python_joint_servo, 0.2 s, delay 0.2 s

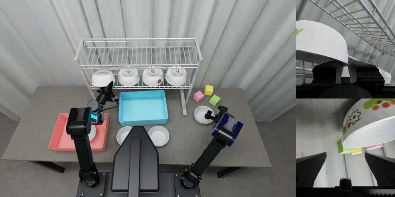R joints -39 125 59 29 -20 -5, 432 -507 88, 77 -17 -61, 33 93 16, 84. L joints 2 122 53 91 27 144, 516 186 341, 85 -42 31, -52 -74 43, 7. Camera -119 -47 1142, 55 1 -84, 1 -100 -1
right.servo_j([-0.672, 2.185, 1.026, 0.514, -0.340, -0.093])
right.gripper.move(0.084)
left.servo_j([0.028, 2.130, 0.926, 1.580, 0.468, 2.511])
left.gripper.move(0.007)

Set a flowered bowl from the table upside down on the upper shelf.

right.gripper.move(0.083)
left.servo_j([0.029, 2.133, 0.923, 1.573, 0.464, 2.517])
left.gripper.move(0.000)
